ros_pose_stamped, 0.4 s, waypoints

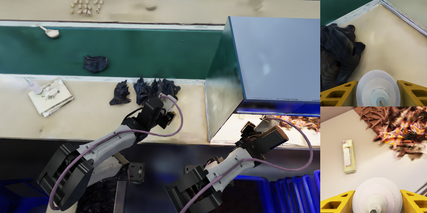R 179 -381 101, 65 -45 -61, -57 -82 1, 44. L 255 -11 93, 62 -51 -60, -63 -78 1, 40. Camera -82 13 810, 44 2 -90, 4 -100 0
right_pose: {position: {x: 0.1788, y: -0.3808, z: 0.1006}, orientation: {x: 0.858, y: -0.264, z: 0.420, w: 0.134}}
right_gripper: {position: 0.0438}
left_pose: {position: {x: 0.2550, y: -0.0106, z: 0.0928}, orientation: {x: 0.845, y: -0.294, z: 0.419, w: 0.154}}
left_gripper: {position: 0.0401}

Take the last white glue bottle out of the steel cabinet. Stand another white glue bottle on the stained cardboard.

right_pose: {position: {x: 0.1595, y: -0.3641, z: 0.1013}, orientation: {x: 0.856, y: -0.306, z: 0.396, w: 0.131}}
right_gripper: {position: 0.0411}
left_pose: {position: {x: 0.2522, y: 0.0176, z: 0.0933}, orientation: {x: 0.854, y: -0.277, z: 0.418, w: 0.141}}
left_gripper: {position: 0.0378}
